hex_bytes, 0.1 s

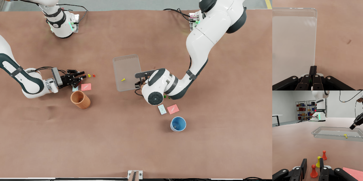R -368 1013 490, 87 19 45, 45 1 -89, 30. L 29 1008 440, -13 79 60, 98 0 21, 2. Camera 1037, -2 94 35, 100 2 0

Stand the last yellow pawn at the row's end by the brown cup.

8928077F38047D37F7AB2800800800800800800FFE
